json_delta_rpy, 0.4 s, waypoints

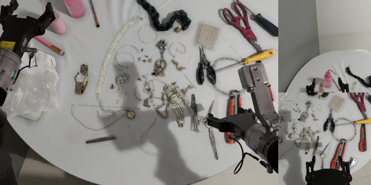R 354 -214 109, 47 12 -88, 21 -98 -2, 71. L 567 237 253, 95 -13 -27, -13 -99 1, 71. Camera 246 5 743, 25 0 -97, -1 -100 0

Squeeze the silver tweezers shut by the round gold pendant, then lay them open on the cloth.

{"right": {"position": {"x": -55.9, "y": -3.5, "z": -25.4}, "rotation": {"roll": -4.6, "pitch": 14.7, "yaw": 0.3}}}
